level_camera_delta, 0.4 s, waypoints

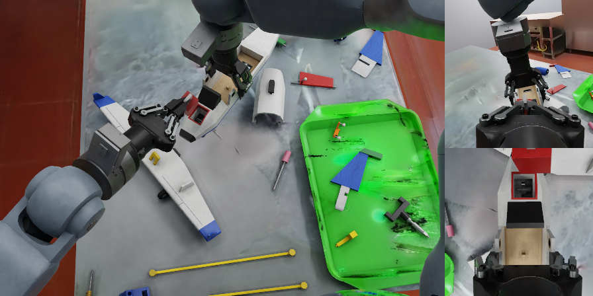R 11 782 492, 5 100 1, -82 4 57, 72. L -68 657 388, 49 40 77, 78 18 -60, 6. Camera 900, 0 91 41, 100 0 0

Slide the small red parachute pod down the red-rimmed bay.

R500499501500500500459 L513516519478494485494
